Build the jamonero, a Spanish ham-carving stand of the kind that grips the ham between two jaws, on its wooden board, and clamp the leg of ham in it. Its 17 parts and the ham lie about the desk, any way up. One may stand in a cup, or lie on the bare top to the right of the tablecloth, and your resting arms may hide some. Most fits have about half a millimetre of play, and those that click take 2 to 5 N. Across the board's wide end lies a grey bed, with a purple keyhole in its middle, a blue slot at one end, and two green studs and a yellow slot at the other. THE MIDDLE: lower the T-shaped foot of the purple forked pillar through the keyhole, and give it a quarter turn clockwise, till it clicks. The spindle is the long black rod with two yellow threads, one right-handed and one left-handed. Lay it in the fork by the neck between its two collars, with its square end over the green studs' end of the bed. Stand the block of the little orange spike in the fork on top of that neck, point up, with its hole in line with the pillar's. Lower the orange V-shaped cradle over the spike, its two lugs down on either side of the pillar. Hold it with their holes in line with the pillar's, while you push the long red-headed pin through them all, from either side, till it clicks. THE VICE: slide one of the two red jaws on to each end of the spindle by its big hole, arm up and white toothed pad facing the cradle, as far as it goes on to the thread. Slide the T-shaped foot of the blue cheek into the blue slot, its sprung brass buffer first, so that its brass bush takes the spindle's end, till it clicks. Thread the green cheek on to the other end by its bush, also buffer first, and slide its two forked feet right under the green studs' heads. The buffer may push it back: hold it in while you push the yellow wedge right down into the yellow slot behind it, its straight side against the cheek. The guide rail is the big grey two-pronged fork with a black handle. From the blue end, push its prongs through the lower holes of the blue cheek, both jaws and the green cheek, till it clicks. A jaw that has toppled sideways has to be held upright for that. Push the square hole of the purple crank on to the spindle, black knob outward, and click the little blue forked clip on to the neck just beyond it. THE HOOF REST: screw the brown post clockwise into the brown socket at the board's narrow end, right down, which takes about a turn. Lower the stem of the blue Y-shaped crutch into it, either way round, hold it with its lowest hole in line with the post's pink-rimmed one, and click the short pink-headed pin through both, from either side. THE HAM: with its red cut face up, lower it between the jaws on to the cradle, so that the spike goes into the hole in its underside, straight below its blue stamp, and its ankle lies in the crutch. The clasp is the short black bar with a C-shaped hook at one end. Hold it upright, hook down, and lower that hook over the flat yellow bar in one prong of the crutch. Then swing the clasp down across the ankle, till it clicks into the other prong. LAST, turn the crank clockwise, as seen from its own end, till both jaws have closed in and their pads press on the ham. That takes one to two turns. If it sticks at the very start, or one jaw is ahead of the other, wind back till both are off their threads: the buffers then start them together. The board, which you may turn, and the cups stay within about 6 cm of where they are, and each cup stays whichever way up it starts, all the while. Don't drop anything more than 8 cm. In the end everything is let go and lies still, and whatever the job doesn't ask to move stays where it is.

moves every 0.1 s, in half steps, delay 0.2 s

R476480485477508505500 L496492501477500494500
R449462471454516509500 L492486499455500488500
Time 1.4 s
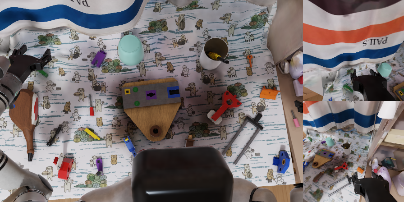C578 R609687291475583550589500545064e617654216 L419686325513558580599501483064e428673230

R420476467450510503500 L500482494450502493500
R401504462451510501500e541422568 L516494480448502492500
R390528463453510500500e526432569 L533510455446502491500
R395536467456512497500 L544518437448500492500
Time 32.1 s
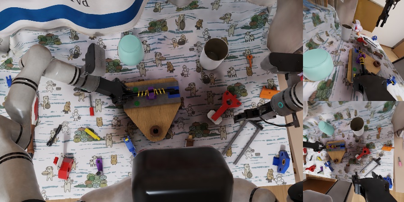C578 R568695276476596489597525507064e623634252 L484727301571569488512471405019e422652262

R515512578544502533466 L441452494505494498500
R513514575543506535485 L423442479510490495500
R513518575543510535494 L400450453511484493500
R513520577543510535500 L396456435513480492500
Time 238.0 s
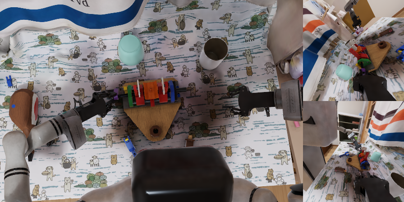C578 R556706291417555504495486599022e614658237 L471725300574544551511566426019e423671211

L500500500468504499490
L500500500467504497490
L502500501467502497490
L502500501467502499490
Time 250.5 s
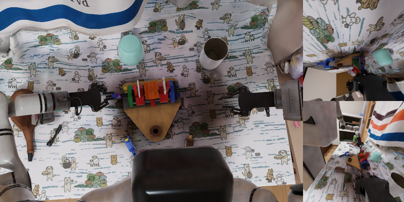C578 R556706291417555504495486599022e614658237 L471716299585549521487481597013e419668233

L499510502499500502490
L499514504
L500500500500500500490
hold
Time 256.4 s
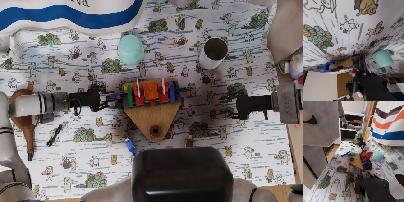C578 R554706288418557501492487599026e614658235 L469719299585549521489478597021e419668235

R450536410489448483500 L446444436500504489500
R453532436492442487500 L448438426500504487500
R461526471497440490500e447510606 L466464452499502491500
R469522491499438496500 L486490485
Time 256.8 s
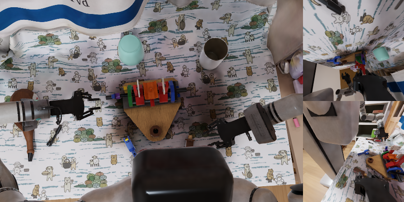C578 R543716263432567468458501591034e610661239 L459708289588543518490479597021e413664230

R473520510503438497500
R477520517507436498500
R480522520509438499500
R482526521510438497500
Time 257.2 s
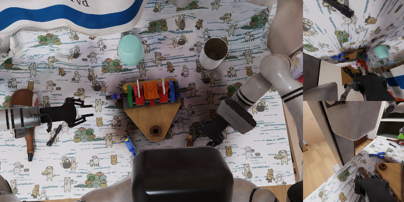C578 R538721262455569444423502564034e598660260 L456705285589541518490479597021e411663227

R483532513511438498500
R482534504514440497500
R487522502510466497500
R491506501503488499500
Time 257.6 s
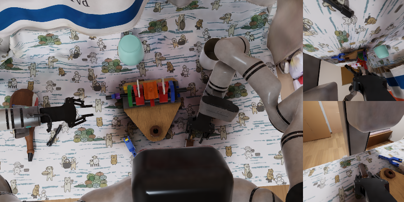C578 R536726265479574435405500530034e581656275 L456705285589541518490479597021e411663227

hold
hold
hold
hold
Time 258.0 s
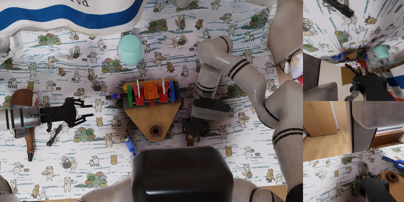C578 R534729266490576436401500515034e573655278 L456705285589541518490479597021e411663227

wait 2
R498508493
R498514489
R496516488499498502500
R495514490
R495514490
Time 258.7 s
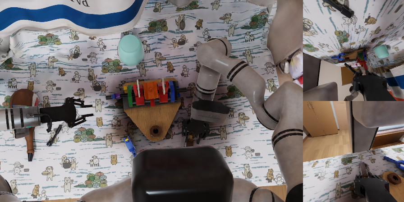C578 R534730264491576436401501515034e573655277 L456705285589541518490479597021e411663227

R495512492502498501500
R496510492
R496508494
R498508495
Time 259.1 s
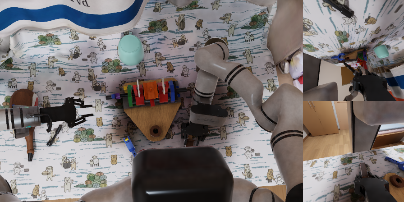C578 R534733262492576436401500513034e573657276 L456705285589541518490479597021e411663227

R498508495
R498508495
R498506495e501496504
R498506495e502494505
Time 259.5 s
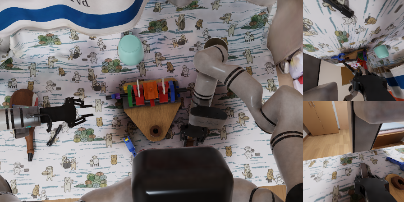C578 R534734261492576436401500513034e573658275 L456705285589541518490479597021e411663227

R497504501
R497504501
R498506499
R499506497
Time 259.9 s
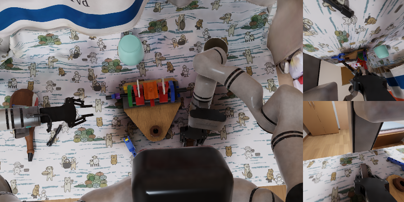C578 R533736260492576436401500512034e573657275 L456705285589541518490479597021e411663227

R498506495
R498506495
R497506497
R497506497
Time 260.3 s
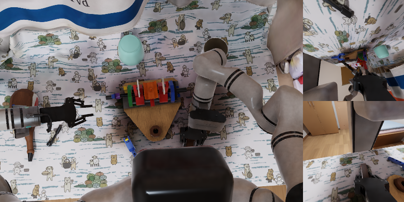C578 R533737259492576436401500513034e573658275 L456705285589541518490479597021e411663227

R498506495
R499504497
R498502499500500500466
R497502501500500500466
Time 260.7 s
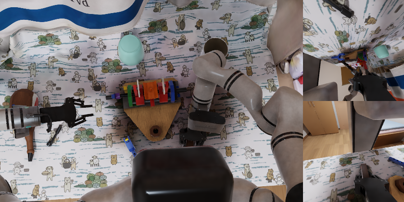C578 R533737258492576436401500513034e573658274 L456705285589541518490479597021e411663227

R497500501500500500478
R497500501500500500478
R497502501500500500477
R500502500
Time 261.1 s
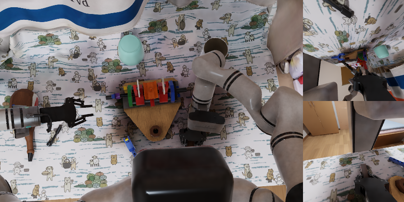C578 R533738258492576436401500512024e573658274 L456705285589541518490479597021e411663227

R500500500e507494505
R498500499
R498502506
R498502506
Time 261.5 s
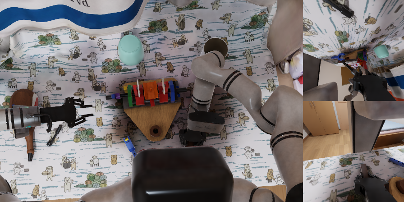C578 R533738258493576435401500512024e573658275 L456705285589541518490479597021e411663227

R499502504
hold
hold
hold
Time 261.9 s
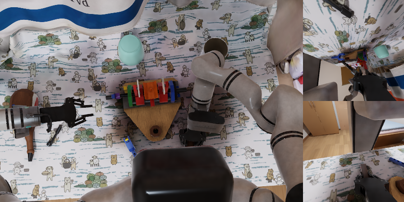C578 R533738258493576435401500512024e573658275 L456705285589541518490479597021e411663227

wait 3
R488470509501508503490 L504492495523510508512
R478440513501516504490 L507486492546520514512
R455424524494532511490 L509486493552522514508
R436428536491548514490 L509486493550522514500
R425428543488554517490 L510486491550522514500
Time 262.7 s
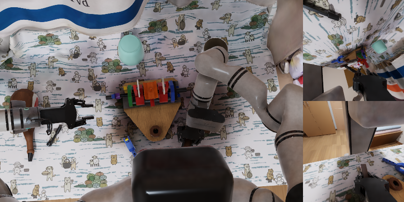C578 R530732259487576436402499518024e576656276 L456704284589543518499463593031e411663225

R423428543485554518490 L510488491552522514500
R421428542481552519490 L512488491550522514500
R421428542479552518490 L511488493550524514500
R421428542476550519490 L511488493550524514500
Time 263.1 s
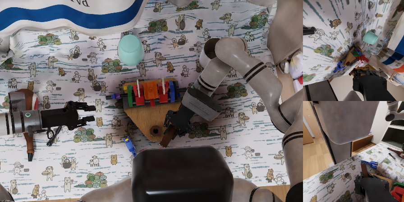C578 R513716269453566442418492557024e582656274 L459700282587545520522429567032e412665220

R422428540477548522490 L511490493550524516500
R420428539472546524490 L512490491550524516500
R418426539472544526490 L510490491550524514500
R450456520482526515490 L510492491550524514500
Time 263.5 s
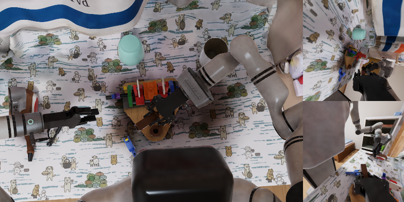C578 R496701278426549455446495584024e584660270 L461698280586547521540413530033e414666217

R485484501495506507490 L512492491550524514500
R499498497 L512492491550524514500
R499496497 L512492491548524515500
R499496497 L511492493548526515500
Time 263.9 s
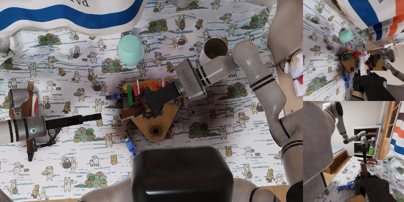C578 R488694282415538463460499592024e584663267 L463696279585548524551415488033e416667214

R499496497 L511492493550526516500
R499496497 L511494493550524516500
R499496497 L511494493550524514500
R499496497 L511494493548526513500
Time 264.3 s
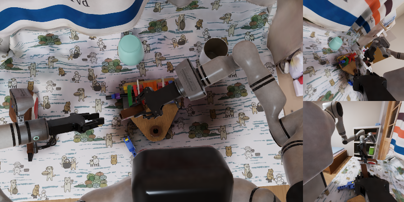C578 R488694282415538463460499592024e584663267 L465694277584548525554433449033e418669212

R501498498 L513494494548526515500
R501498498 L512494496550524516500
L510496495550524516500e508502484
L510496495550524516500e505500485
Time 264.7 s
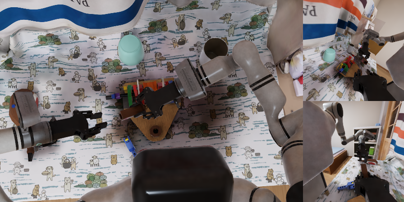C578 R488694282415538463460499591024e583663267 L467692276583548527547464419033e420670209

L510494497550524514500
L511494498548524513500
L511494500548524515500
L511494498550524516500
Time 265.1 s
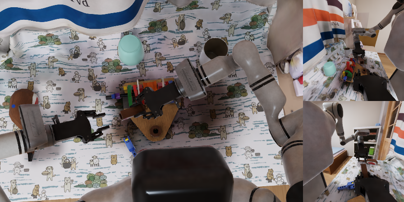C578 R488694282415538463460499591024e583663267 L469692275583547529534498406033e422670207

L509496499550524516500
L509496499550524516500
L508496501550522514500
L510496501550522514500
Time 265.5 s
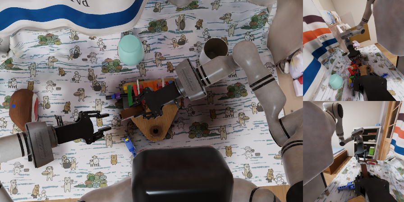C578 R488694282415538463459499591024e583663267 L471690275583546531511541410033e425672206

L510496501550522516500
L510496501550522516500e505498487
L508496503550522516500e503498486
Re507494505 L507494505551520516500
